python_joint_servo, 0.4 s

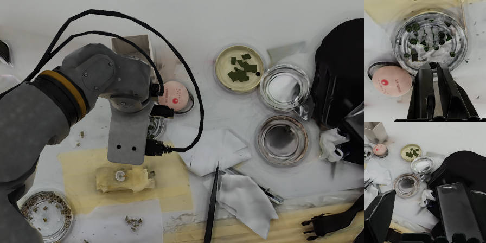R joints 22 -35 -68 -45 18 67 82, 167 -276 188, 75 33 -57, 39 -92 -3, 82. L joints -90 31 -98 31 27 -50 -50, 307 56 35, 9 0 -100, 23 97 2, 6. Camera 97 14 711, 26 -3 -96, -13 -99 0
right.servo_j([0.385, -0.611, -1.191, -0.786, 0.322, 1.168, 1.424])
right.gripper.move(0.082)
left.servo_j([-1.568, 0.535, -1.719, 0.538, 0.478, -0.878, -0.879])
left.gripper.move(0.006)

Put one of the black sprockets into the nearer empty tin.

left.servo_j([-1.598, 0.454, -1.649, 0.342, 0.390, -0.657, -0.983])
left.gripper.move(0.000)
